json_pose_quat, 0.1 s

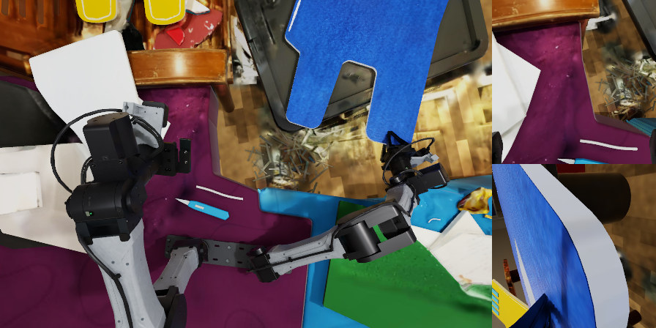R 409 -462 -27, 88 17 -45, -45 -5 -89, 30. L 283 138 317, 48 1 -88, 1 -100 -1, 98. Camera 215 -71 916, 7 5 -100, 11 -99 -5
{"right": {"position": [0.409, -0.462, -0.027], "rotation": [0.410, -0.648, 0.553, -0.327], "gripper": 0.030}, "left": {"position": [0.283, 0.138, 0.317], "rotation": [0.004, -0.969, -0.003, -0.246], "gripper": 0.098}}

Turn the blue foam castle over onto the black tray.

{"right": {"position": [0.411, -0.462, -0.027], "rotation": [0.406, -0.647, 0.554, -0.332], "gripper": 0.028}, "left": {"position": [0.282, 0.138, 0.317]}}
